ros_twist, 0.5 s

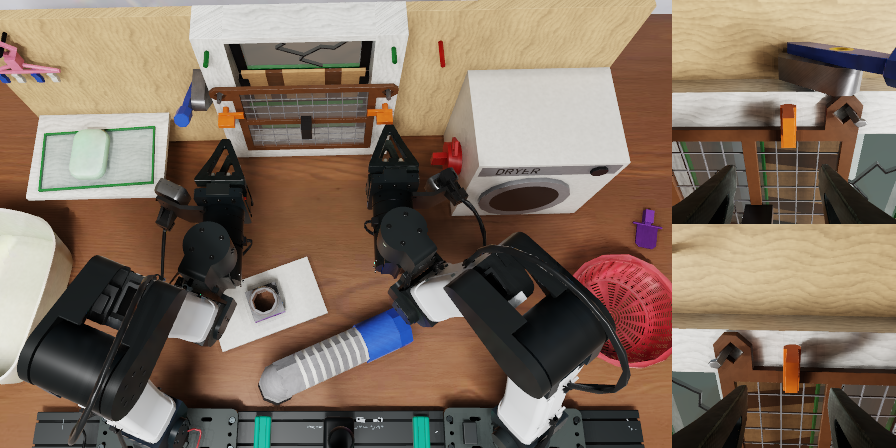R 403 -71 170, 100 2 1, 1 0 -100, 42. L 383 164 163, 100 1 -2, 2 0 100, 45. Camera 13 8 914, 33 0 -94, 0 -100 0

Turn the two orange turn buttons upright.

right_twist: {linear: {x: 0.001, y: 0.000, z: 0.000}, angular: {x: 0.00, y: 0.00, z: 0.00}}
right_gripper: {position: 0.042}
left_twist: {linear: {x: 0.007, y: -0.001, z: -0.001}, angular: {x: 0.00, y: 0.00, z: -0.01}}
left_gripper: {position: 0.046}
